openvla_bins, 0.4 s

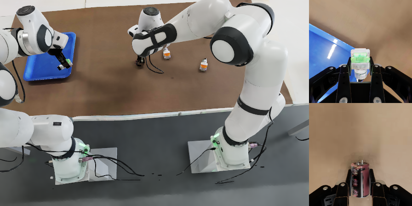R -86 -229 1153, -21 46 86, -8 -89 45, 29. L -467 -207 1080, 5 42 91, 55 75 -37, 38. Camera 967, -2 -43 -90

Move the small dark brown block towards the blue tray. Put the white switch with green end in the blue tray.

128 130 131 128 128 128 1 92 127 144 128 128 128 0
